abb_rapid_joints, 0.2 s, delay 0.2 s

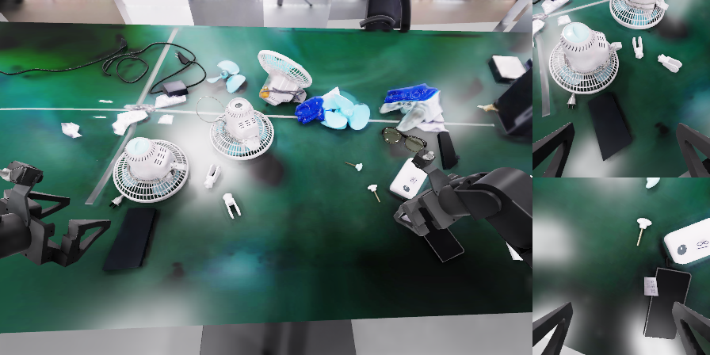R joints 4 45 14 -111 -42 5 74, 425 -294 145, 26 15 -95, 49 -87 0, 99. L joints -34 -40 30 120 52 -25 -57, 371 364 240, 60 -28 -75, -43 -90 0, 99. Torso joints 20. Base. Camera 215 28 633, 51 2 -86, 1 -100 -1
T_ROB_R: MoveAbsJ [3.9,44.9,14.3,-111.0,-41.8,5.0,74.1], vmax, fine, tool0;
T_ROB_R: g_MoveTo 99.3;
T_ROB_L: MoveAbsJ [-33.6,-40.4,29.9,119.9,52.1,-25.5,-56.6], vmax, fine, tool0;
T_ROB_L: g_MoveTo 99.3;
Set_torso [20.0];
Set_base [0.0,0.0,0.0];

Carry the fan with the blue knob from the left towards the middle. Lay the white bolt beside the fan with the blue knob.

Set_base [19.5,-0.4,0.0];
